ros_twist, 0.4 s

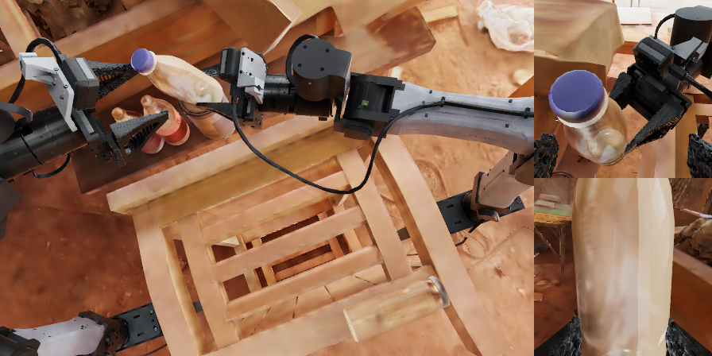R 298 36 377, 46 89 -6, 88 -44 18, 50. L 269 108 465, 26 -93 -28, -96 -27 0, 82. Camera -9 -8 890, 26 0 -97, -32 -94 -9

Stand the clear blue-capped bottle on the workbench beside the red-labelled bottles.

right_twist: {linear: {x: 0.007, y: -0.002, z: -0.034}, angular: {x: -0.09, y: 0.06, z: -0.04}}
right_gripper: {position: 0.034}
left_twist: {linear: {x: 0.046, y: 0.002, z: -0.065}, angular: {x: -0.22, y: 0.02, z: 0.00}}
left_gripper: {position: 0.082}
